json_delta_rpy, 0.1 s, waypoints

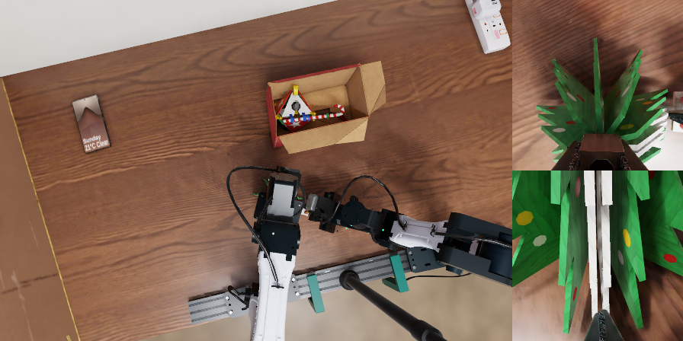R 206 85 42, 40 75 -53, 88 -47 0, 0. L 239 155 138, 30 -15 -94, -46 -89 0, 18. Camera 209 220 1043, 12 -3 -99, -23 -97 0

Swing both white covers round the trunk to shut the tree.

{"right": {"position": {"x": -1.8, "y": -4.5, "z": -11.0}, "rotation": {"roll": 0.9, "pitch": 1.1, "yaw": 1.2}}, "left": {"position": {"x": 6.5, "y": 1.4, "z": 6.0}, "rotation": {"roll": -1.4, "pitch": 0.3, "yaw": -6.3}, "grip": 0.00}}
